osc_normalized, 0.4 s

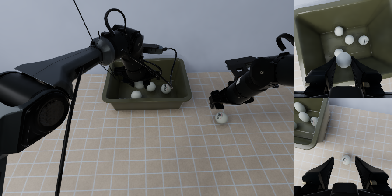R 402 -207 90, 41 8 -91, 23 -97 1, 65. L 484 60 101, 35 -7 -93, -18 -98 0, 39. Camera 15 23 519, 69 2 -72, 0 -100 -2

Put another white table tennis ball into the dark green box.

[-0.022, -0.017, -0.038, 0.001, -0.001, -0.005, -0.33, 0.058, -0.130, -0.160, -0.006, -0.012, 0.010, 0.31]
